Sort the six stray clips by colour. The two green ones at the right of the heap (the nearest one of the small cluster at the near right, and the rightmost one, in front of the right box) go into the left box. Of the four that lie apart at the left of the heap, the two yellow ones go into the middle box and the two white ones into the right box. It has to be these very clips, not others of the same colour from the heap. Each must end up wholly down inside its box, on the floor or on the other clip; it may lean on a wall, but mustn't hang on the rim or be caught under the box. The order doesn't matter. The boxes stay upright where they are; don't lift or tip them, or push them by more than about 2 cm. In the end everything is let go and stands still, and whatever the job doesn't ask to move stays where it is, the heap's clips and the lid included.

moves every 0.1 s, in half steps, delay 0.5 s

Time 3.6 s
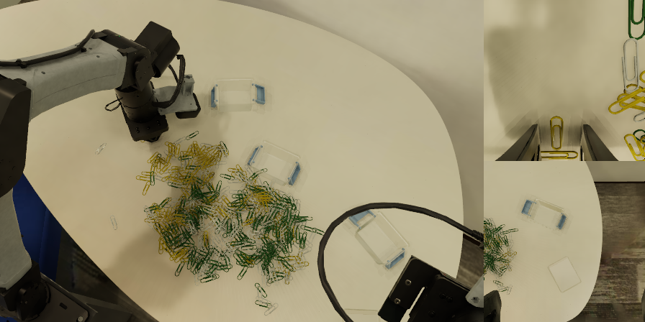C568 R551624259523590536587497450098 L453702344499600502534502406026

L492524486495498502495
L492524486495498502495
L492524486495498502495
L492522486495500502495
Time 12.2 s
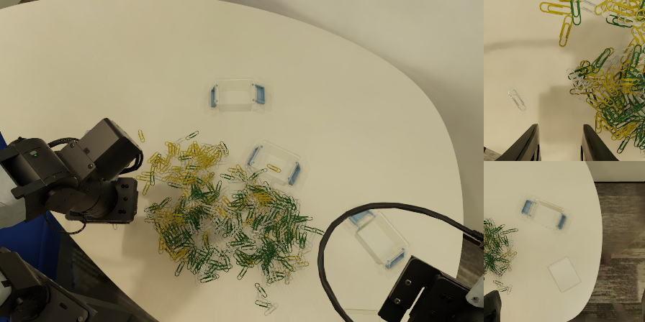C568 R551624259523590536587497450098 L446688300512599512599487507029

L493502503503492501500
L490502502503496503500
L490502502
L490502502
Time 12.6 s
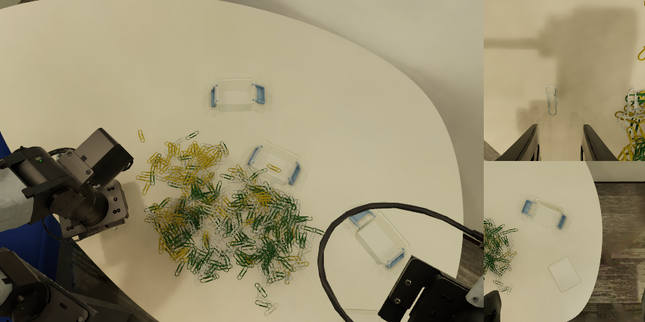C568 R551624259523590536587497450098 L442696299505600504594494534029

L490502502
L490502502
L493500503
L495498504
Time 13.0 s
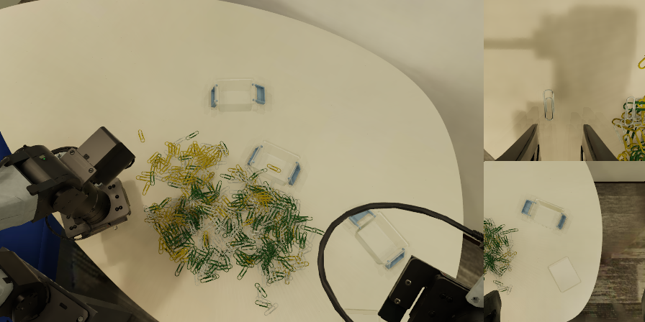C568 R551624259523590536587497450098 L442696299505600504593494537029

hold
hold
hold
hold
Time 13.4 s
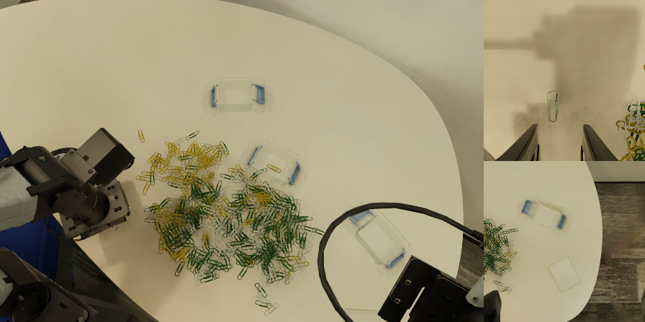C568 R551624259523590536587497450098 L441697299504600505593495537029

hold
L497510499496498502500
L496520500494496505500
L496528500490498507500
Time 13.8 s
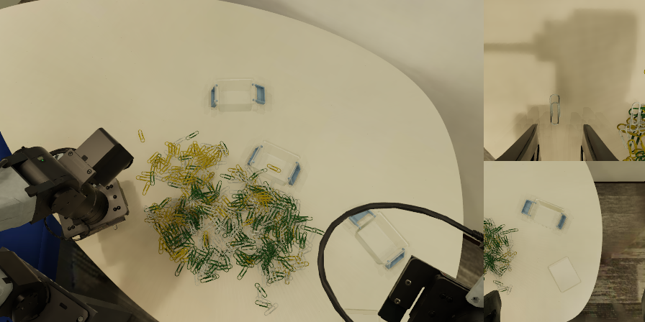C568 R551624259523590536587497450098 L441697300503600506593495537029

L497532497490498507500
L499526498492500506500
L501520497494500505500
L502516499494500505500
L502514499494500505500
L498510496495500502495
L497506493496500502495
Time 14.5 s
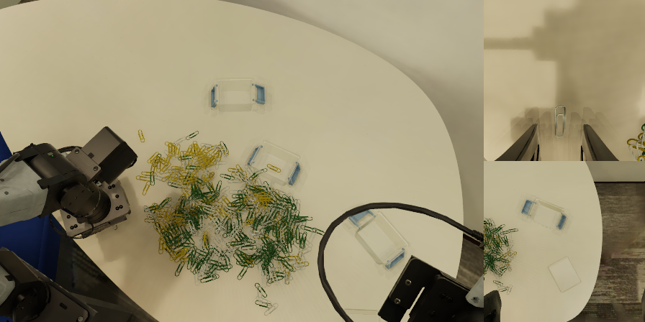C568 R551624259523590536587497450098 L440700300499600502592500539029

L497506493496500502495
L496506491496500502495
L496506491496500502495
L493506490496500502495
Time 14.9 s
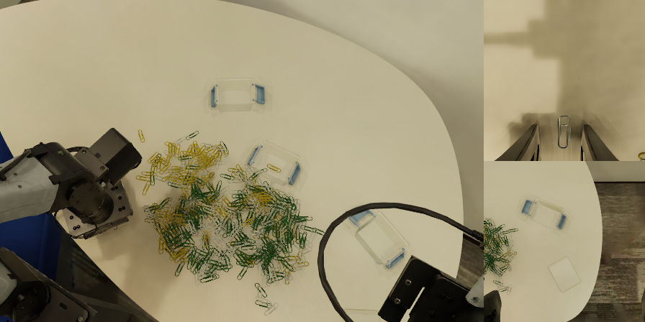C568 R551624259523590536587497450098 L440702299497600499592503539027

L493506490495500502495
L493506490495500502495
L496506491495500502495
L496506491495500502495
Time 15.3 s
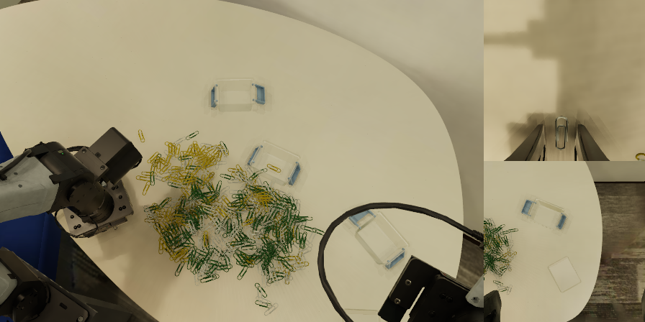C568 R551624259523590536587497450098 L440702300498600500592502539020

L496506491496500502495
L496506491496500502495
L496506491
L496506491
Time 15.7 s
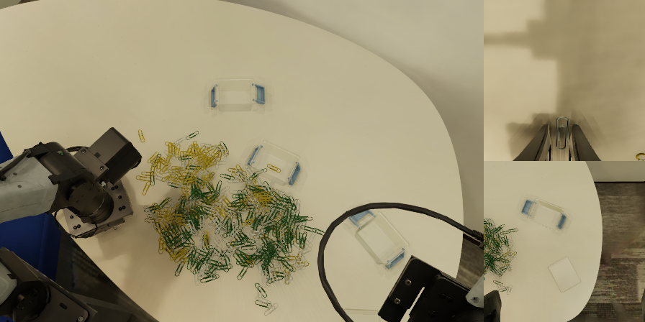C568 R551624259523590536587497450098 L440702300498600500592502539013

L496506491
L496506491
L496506491
L496506491
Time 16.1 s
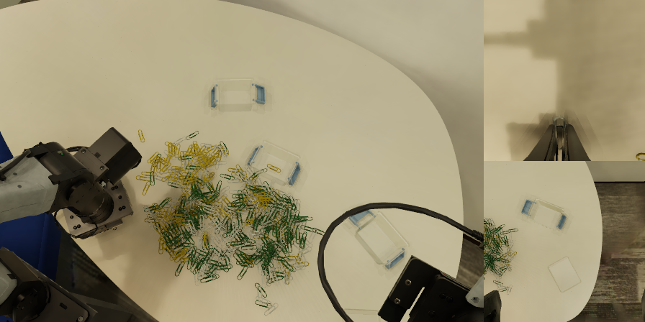C568 R551624259523590536587497450098 L440702300498600500592502539007

L501494497501502497500
L507482501508502492500
L513460501514508487500
L519436504522514481500
L536400508533534472500
L547376507542552466500
L579370504544580467500
L607372505546600471500
L631408499539612485500
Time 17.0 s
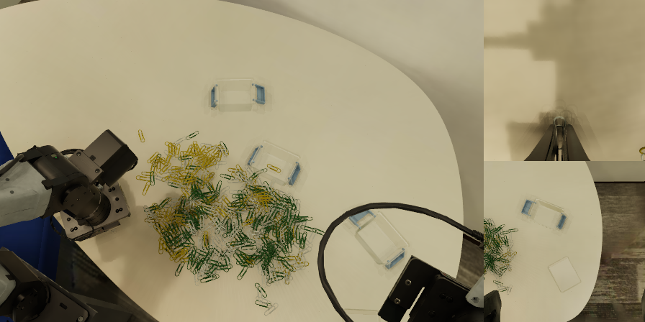C568 R551624259523590536587497450098 L440699299501600504592497538007

L644436499534614493500
L655458503528616503500
L663464508525616506500
L672462509525620502500
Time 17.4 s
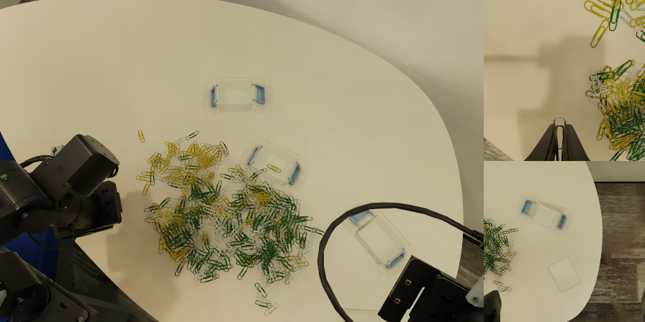C568 R551624259523590536587497450098 L449683298520596519598479504006

L677462504526622499500
L679466499526626495500
L677470494527628492500
L675474490528628490500
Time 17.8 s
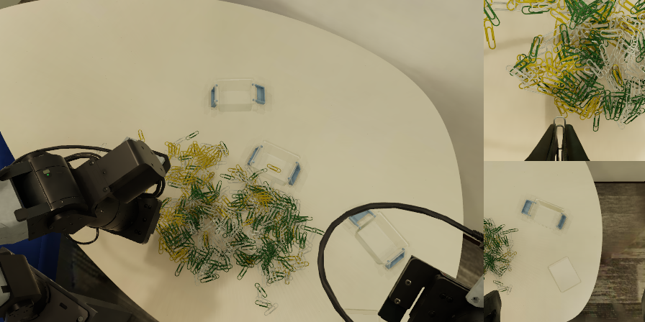C568 R551624259523590536587497450098 L466682295520597511585488449006

L676474487529630487500
L682476485532626484500
L682474485532624479500
L675474481531614475500
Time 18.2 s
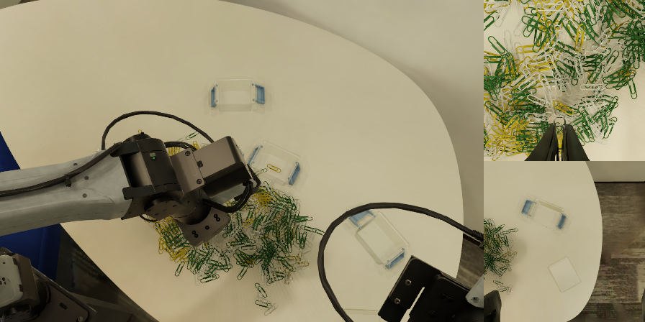C568 R551624259523590536587497450098 L492682296520598507542498409006

L671474481532606473500
L662474480531594471500
L655474479528584470500
L635472479525566472500
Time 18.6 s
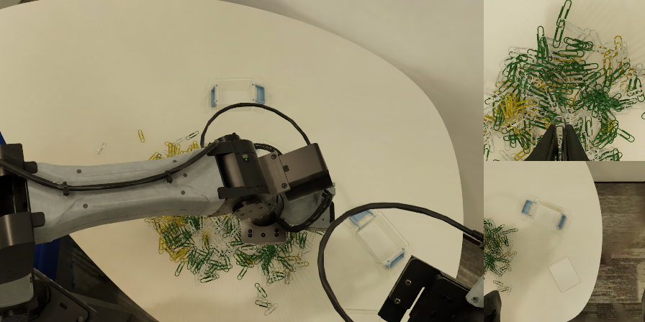C568 R551624259523590536587497450098 L517684295525597505483510402006

L616470479520554471500
L583468480515538476500
L564466482510528478500
L545464484505520482500
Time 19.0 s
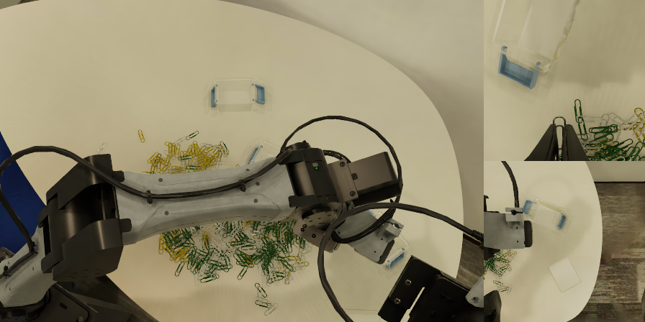C568 R551624259523590536587497450098 L542685294536593504442526422006

L537464486502514484500
L530464484501510487500
L528466483501508487500
L528468485500508485500
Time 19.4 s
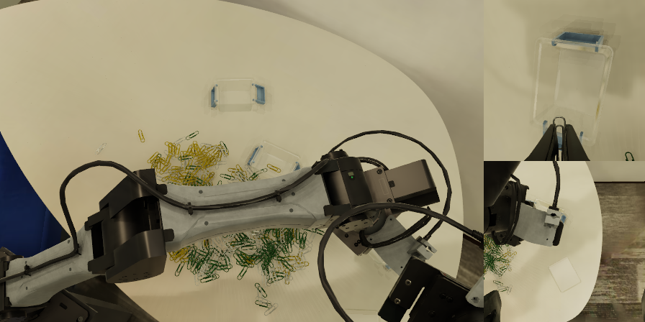C568 R551624259523590536587497450098 L554686294543590504430536438006

L528468485500508485500
L527468486498506486500
L525470491499504487500
L516478497500502491500
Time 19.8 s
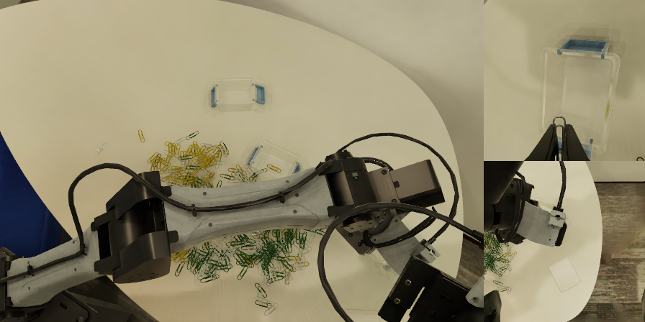C568 R551624259523590536587497450098 L556686294544590504429537440006

L507492501
hold
L498504501
L498504501
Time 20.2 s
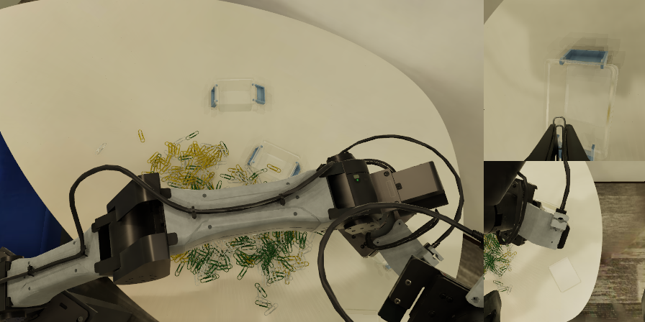C568 R551624259523590536587497450098 L558683292547588502429540442006

L498504501
L498504501
L498504501
L498504501
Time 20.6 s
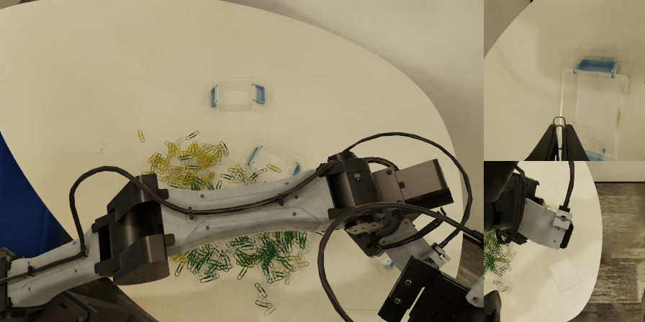C568 R551624259523590536587497450098 L559682292549587502429541443006

L498504501
L498504501
L498504501
L502518499
L503530497499500503500
L505552496498502505500
L505568496498502510500
L500566496498502510500
L500550496497500508500
L503526497
L505516498498500501500
L505508498500500500509
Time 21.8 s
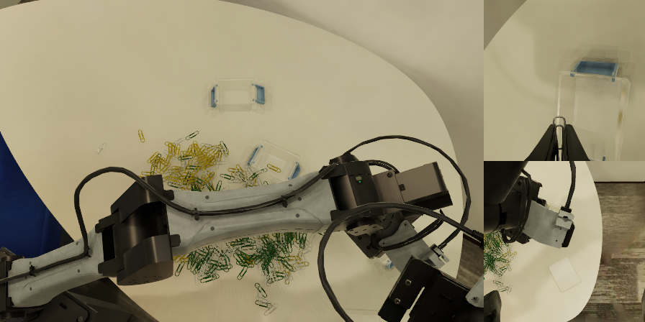C568 R551624259523590536587497450098 L560687292547588501428539442006

L505504498500500500509
L503498497500500500506
L503494497
L499494498
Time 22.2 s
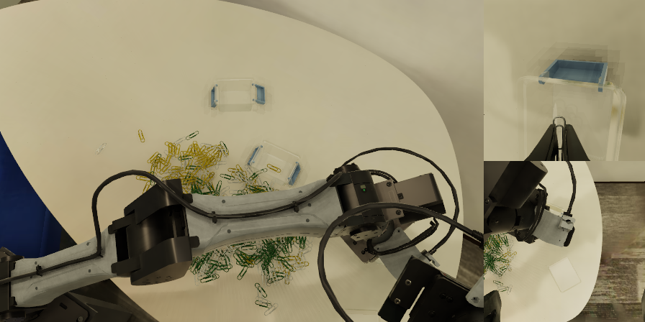C568 R551624259523590536587497450098 L559695291543590500426535442006

L499496498
L500478500499500498500
L500462500499500494500
L499426498501500488500
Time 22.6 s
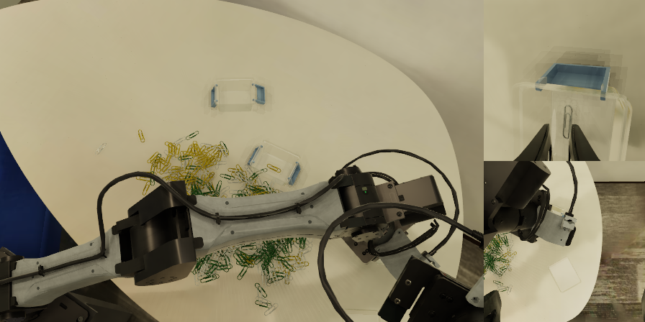C568 R551624259523590536587497450098 L560697291543590500426536442014

L496386495501500482500
L470372483498492486515
L442370469492484492515
L408412451485470505508
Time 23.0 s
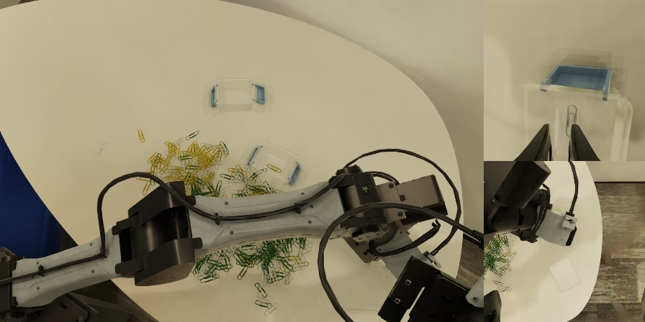C568 R551624259523590536587497450098 L560695291544590500427536443014

L389456442481460515500
L367492437476446524500
L362502437476436526500
L354504438481428526500
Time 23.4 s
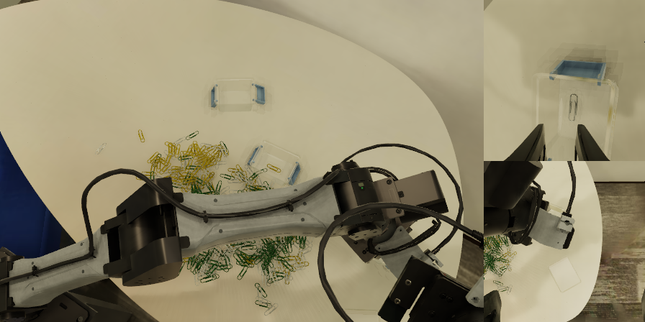C568 R551624259523590536587497450098 L556685289545589500428537441029

L353502436485424524500
L366526446491430528500
L384554455497436532500
L420560477500450529500
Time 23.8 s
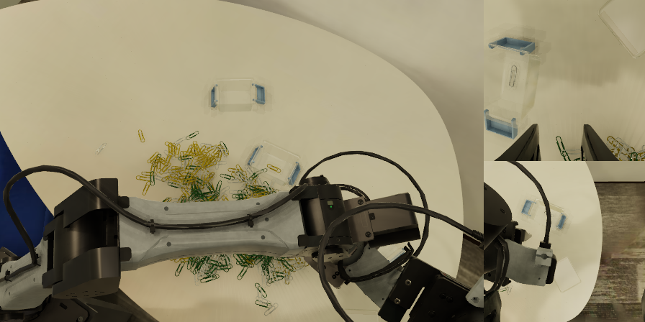C568 R551624259523590536587497450098 L535685277532595498437519424029

L444554492503462523500
L472532506504474514500
L480522509504484509500
L483514510505490506500
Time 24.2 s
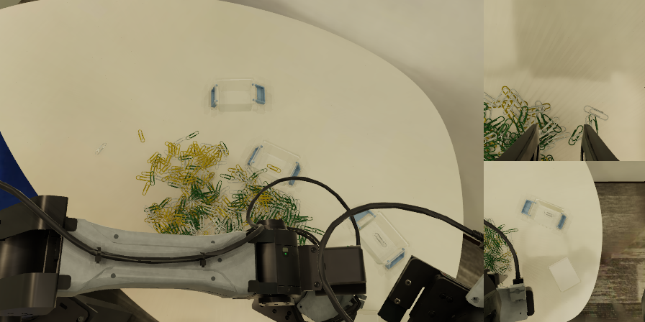C568 R551624259523590536587497450098 L513690265516599498460505408029

L484508509504494505500
L486506508504496505500
L486506508504496505500
L487506506
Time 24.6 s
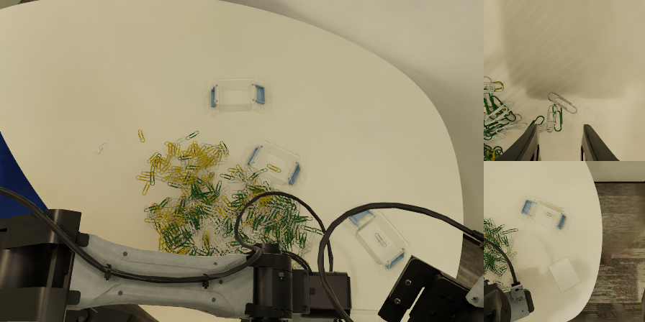C568 R551624259523590536587497450098 L508696262508600500473502404029

L489504505
L493502503
hold
hold
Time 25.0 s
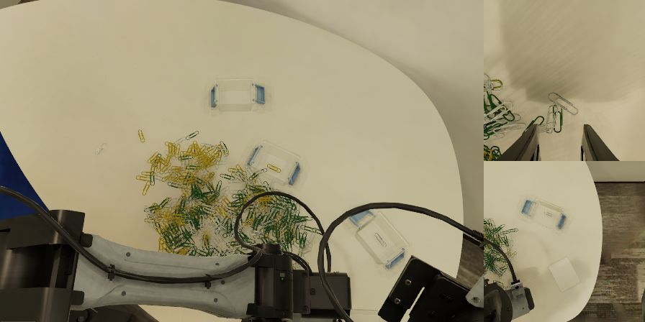C568 R551624259523590536587497450098 L508696263507600500475502403029

hold
hold
hold
L496510502499500503500
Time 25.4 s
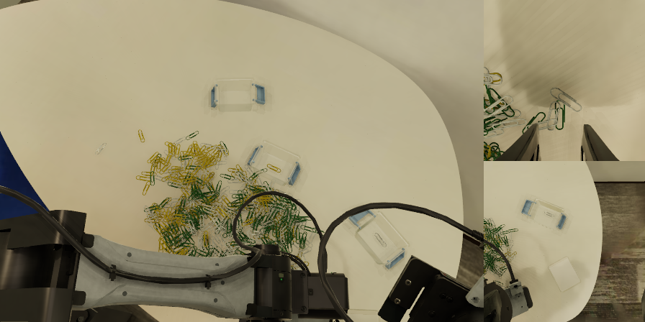C568 R551624259523590536587497450098 L507697264506600502476503403029

L493522503499498507500
L495528502500498509500
L495534502500496509500
L497528503499498507500
L501520502
L503516503499498503500
L503518503
L496522502501498506495
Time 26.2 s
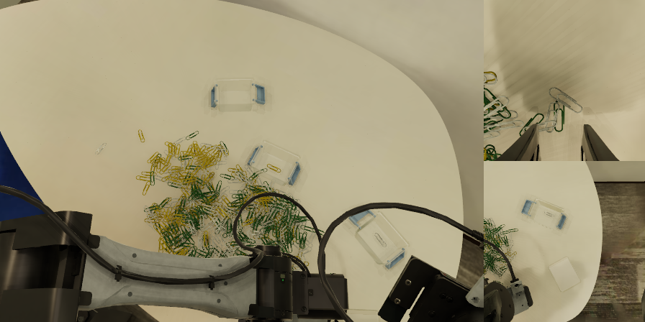C568 R551624259523590536587497450098 L506700264503600502476503403029

L492524501499498507495
L495520502500498504495
L495516502500500504495
L495518502500500504495
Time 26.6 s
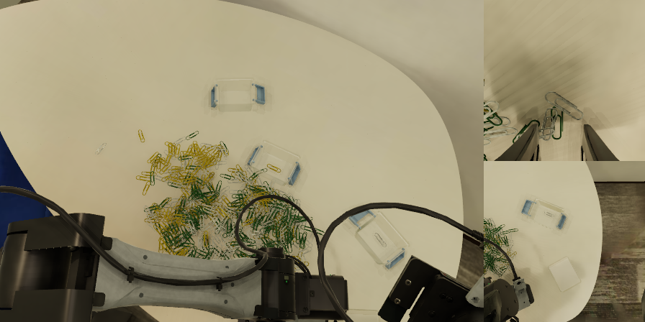C568 R551624259523590536587497450098 L505702264500600502476502403029

L495518502500500504495
L495518502500500504495
L495518502500500504495
L495516502500500504495
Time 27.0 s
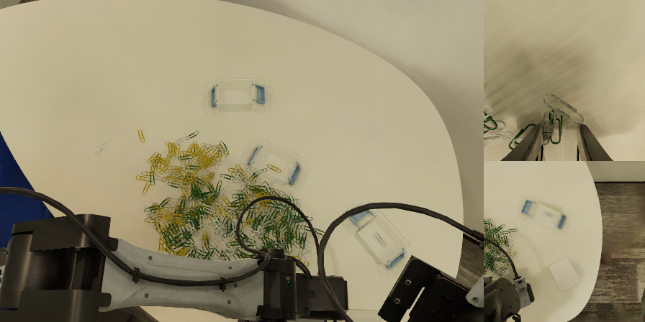C568 R551624259523590536587497450098 L504703264499600502477502403022

L495516502500500504495
L495516502500500504495
L495516502500500504495
L495516502
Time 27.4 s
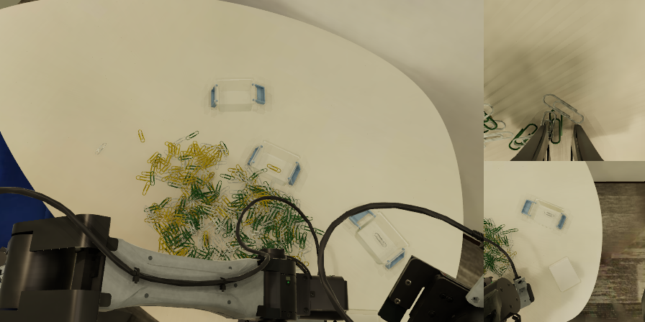C568 R551624259523590536587497450098 L504703264499600502477502403016

L495516502
L495516502
L495516502
L495516502
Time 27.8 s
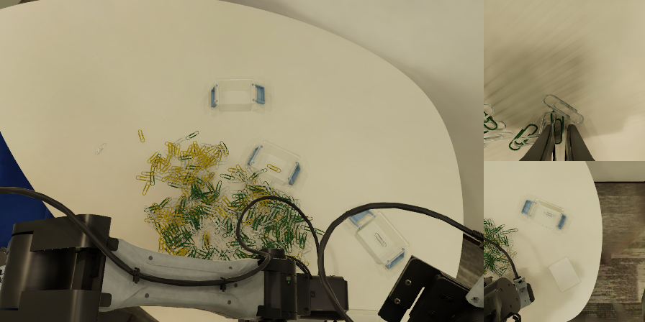C568 R551624259523590536587497450098 L505703264499600502477502403007

L495496504499500498500
L495476504499498494500
L493438514500498485500
L493402523500498476500
L498356554502496464500
L509322579503496453500
L504350623507492462500
L492394648508488479500
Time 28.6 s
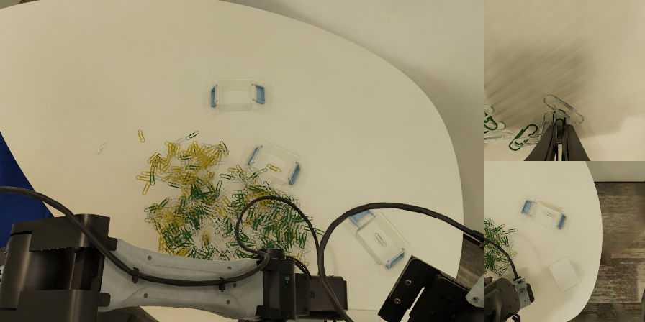C568 R551624259523590536587497450098 L504703264500600502477502403007

L485446667506490495500
L489466671507492501500
L491478672506498504500
L491482671506500504500
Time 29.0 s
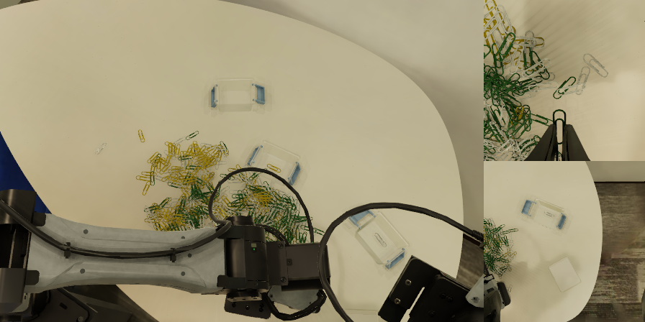C568 R551624259523590536587497450098 L503684276516599504484506402007

L489480671507504501500
L489476671508504499500
L489476671509506496500
L487478672511506495500
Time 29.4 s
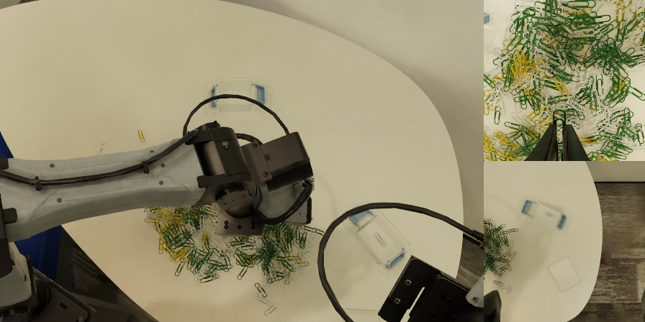C568 R551624259523590536587497450098 L500682305513599508496508400007

L488476650514506492500
L490474629514504492500
L495470588512506492500
L504468562512506492500
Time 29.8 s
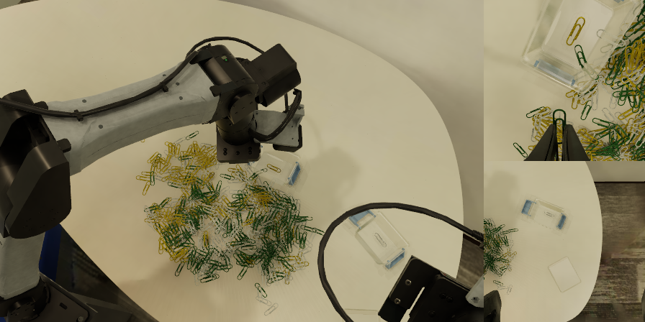C568 R551624259523590536587497450098 L497684335510599510501510400007

L505466531508506494500
L507466515506504495500
L509464509506504493500
L508464508506502493500
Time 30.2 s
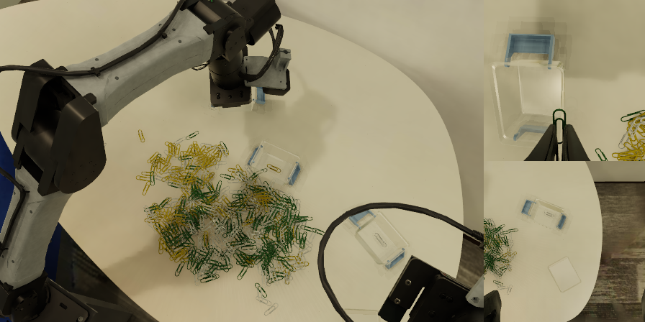C568 R551624259523590536587497450098 L494686359511598515503515401007

L509464509506502493500
L509464509508502492500
L509468509506502493500
L504476505504502494500
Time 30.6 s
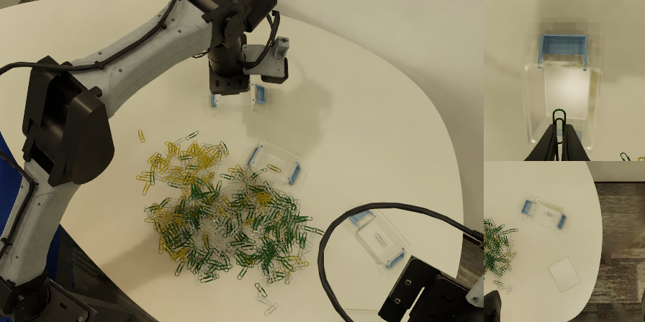C568 R551624259523590536587497450098 L494686362511598515502515401007

L504476505504502494500
L503482503
L503482501
L504484500
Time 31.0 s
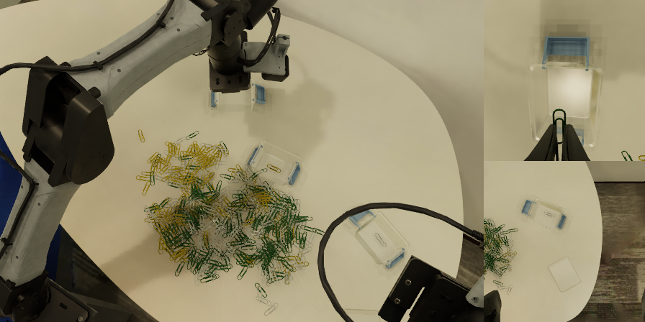C568 R551624259523590536587497450098 L494685362512598516501516401007

L502484499
L502486499
L500492500
hold
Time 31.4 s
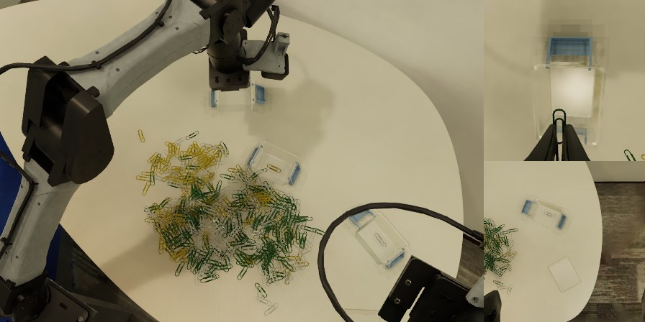C568 R551624259523590536587497450098 L494684363512598517501517401007

L499506498
L499506498
L499506498
L499506498
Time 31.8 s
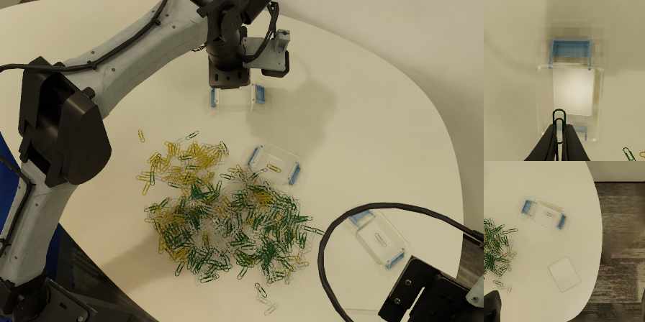C568 R551624259523590536587497450098 L495682363514597518501518402007

L499506498
L499506498
L499506498
L499506498
L498520501497498503500
L499532503495498504500
L498558505492496508500
L499582507490496511500
L499598507488496512500
L499596507488496512500
L500574509492496508500
L503558512496496506500
L503538512497496503508
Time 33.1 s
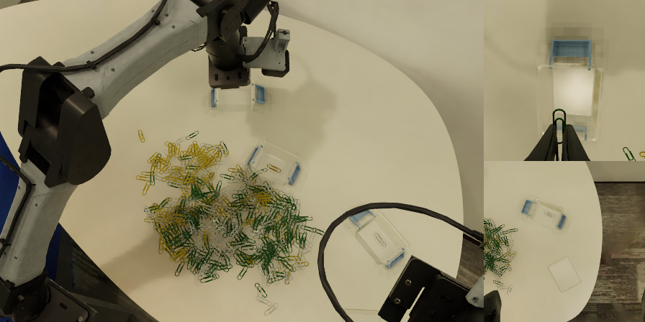C568 R551624259523590536587497450098 L494687362512598515500515401007

L503528512499496503508
L501522508499496503506
L501520506
L501522506
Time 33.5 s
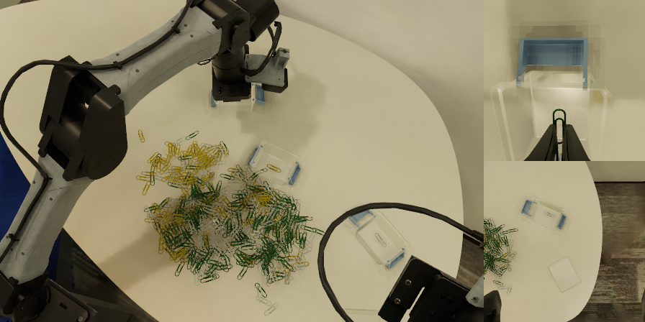C568 R551624259523590536587497450098 L494696362507599510500510400007

L498522505
L498504505502498499500
L498480505505498498500
L501430506511498491500
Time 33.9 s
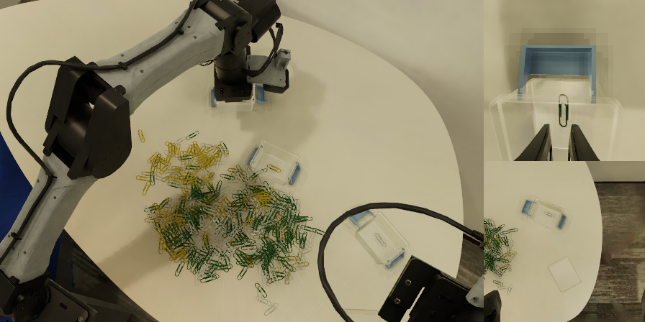C568 R551624259523590536587497450098 L495697363508599510500510401015

L502386505519498485500
L481362497520492482515
L461356491520486482515
L429398479510476489508
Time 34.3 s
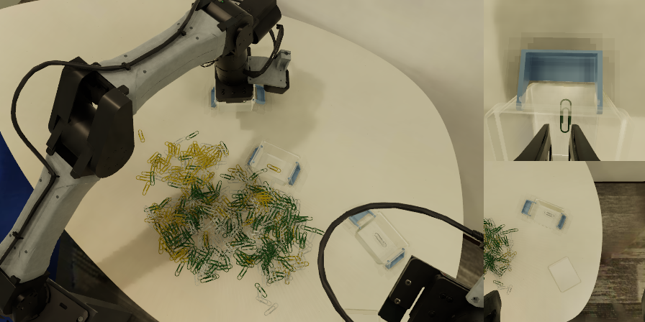C568 R551624259523590536587497450098 L495699363507599510501509400015

L407444469502468495500
L393484460495462498500
L388496456495458498500
L389492457502452495500
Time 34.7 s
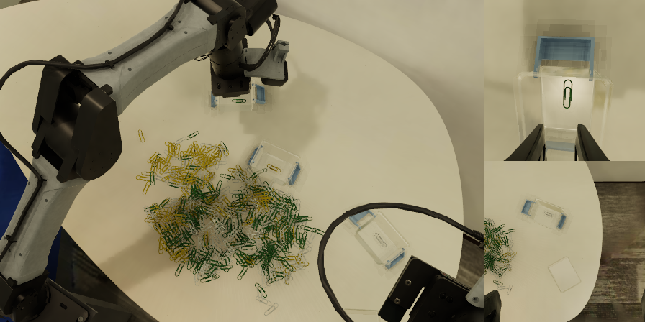C568 R551624259523590536587497450098 L492685362512598515505515401029

L390486459507448490500
L386484461510442489500
L382488461512438488500
L374502458512432488500
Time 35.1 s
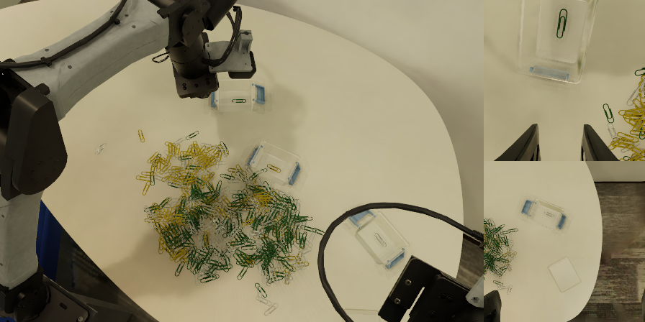C568 R551624259523590536587497450098 L474683354507599512522510403029

L368514454512430488500
L384542462504434494500
L406564470496442500500
L446562487492460501500
